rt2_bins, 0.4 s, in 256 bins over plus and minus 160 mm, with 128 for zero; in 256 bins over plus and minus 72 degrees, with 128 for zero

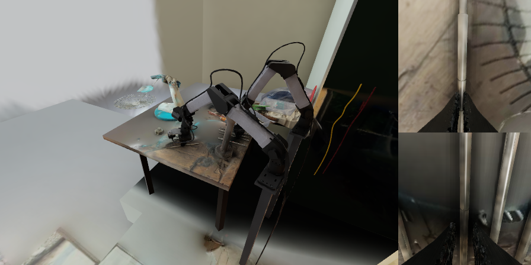R 308 -54 13, 6 1 -100, 21 -98 1, 20. L 528 241 14, 16 11 -98, 80 -60 6, 7. Camera -78 815 645, 53 -64 -55, -77 -64 0

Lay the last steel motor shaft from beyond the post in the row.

0 128 125 164 129 128 128 198 121 113 164 128 130 125 255
